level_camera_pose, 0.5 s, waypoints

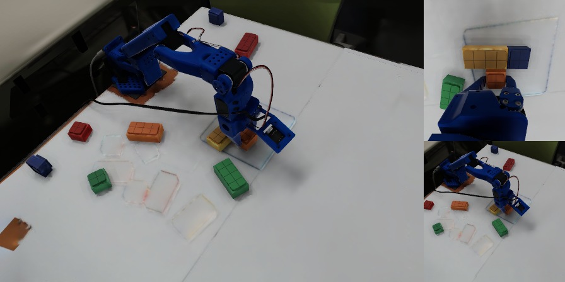R 4 516 391, 3 100 -1, 67 -2 75, 31. Camera 536, -9 80 59, 99 11 0
R501629348503600499567498575031

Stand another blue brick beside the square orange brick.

R503623352504600499567498575043
